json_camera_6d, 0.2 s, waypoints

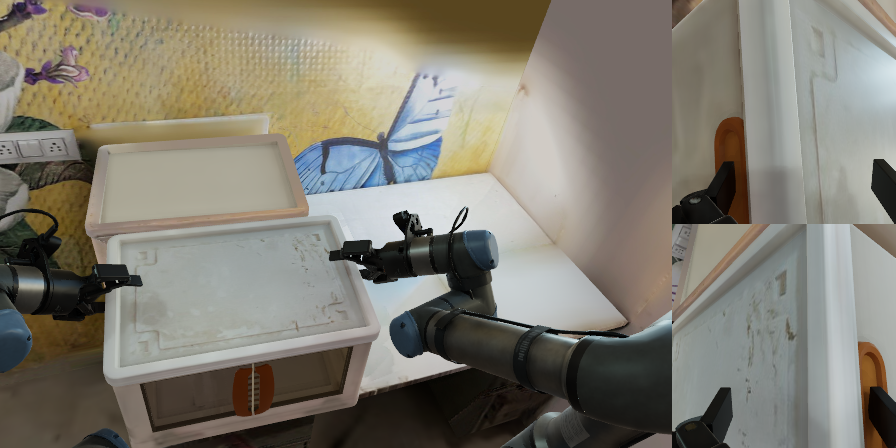R 9 90 1041, -85 14 50, 50 49 71, 88. L -396 133 925, 50 16 85, 74 -58 -33, 88. Camera 1043, 11 -74 -66
{"right": {"position": [0.009, 0.090, 1.041], "rotation": [0.147, -0.859, 0.490, 0.498, 0.492, 0.714], "gripper": 0.088}, "left": {"position": [-0.396, 0.133, 0.925], "rotation": [-0.440, -0.800, 0.408, 0.743, -0.579, -0.335], "gripper": 0.088}}

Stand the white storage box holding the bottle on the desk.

{"right": {"position": [0.006, 0.091, 1.038], "rotation": [0.139, -0.861, 0.489, 0.487, 0.489, 0.724], "gripper": 0.088}, "left": {"position": [-0.393, 0.135, 0.927], "rotation": [-0.441, -0.799, 0.409, 0.737, -0.582, -0.344], "gripper": 0.088}}
